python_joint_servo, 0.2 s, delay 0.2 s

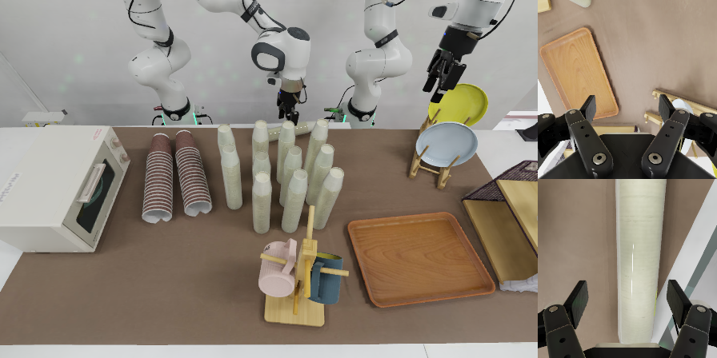R joints 50 1 19 -131 -5 130 145, 181 53 82, 4 -5 -100, -95 -31 -2, 76. L joints -1 -43 -1 -133 -7 103 108, 380 416 361, 23 -9 -97, -94 22 -25, 76. Camera 976 -44 797, -59 3 -81, 2 100 2
right.servo_j([0.871, 0.016, 0.331, -2.285, -0.080, 2.266, 2.535])
right.gripper.move(0.076)
left.servo_j([-0.026, -0.755, -0.013, -2.316, -0.129, 1.800, 1.878])
left.gripper.move(0.076)

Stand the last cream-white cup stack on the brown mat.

right.servo_j([0.869, -0.009, 0.330, -2.321, 0.005, 2.305, 2.486])
